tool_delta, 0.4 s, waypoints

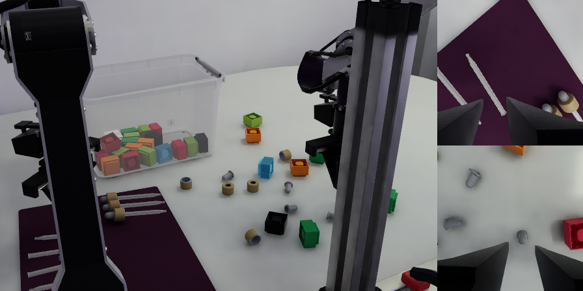R 220 471 785, 0 100 0, 89 0 46, 28. L -233 466 688, -3 100 -1, 36 2 93, 24. Camera 518, 0 46 89, 100 0 0

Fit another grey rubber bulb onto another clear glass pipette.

R500500500500500500499 L518483508498498518499
